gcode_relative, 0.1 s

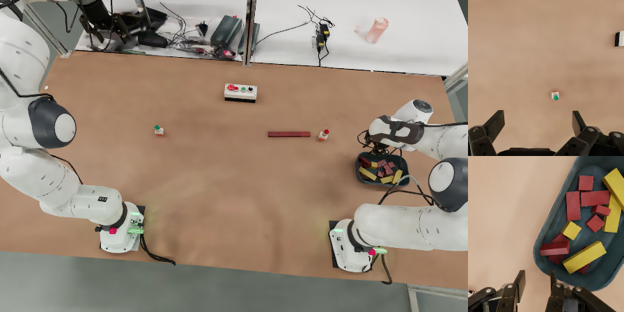R 391 -608 122, -4 2 -100, -90 -43 2, 36. L 584 515 483, 0 -8 -100, -3 -100 8, 88. Camera -141 14 1178, 39 1 -92, 8 -100 2

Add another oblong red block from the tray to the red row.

T1 G91 G1 X-4.5 Y-16.6 Z-4.4 A-0.1 B0.1 C0.4 S36.6
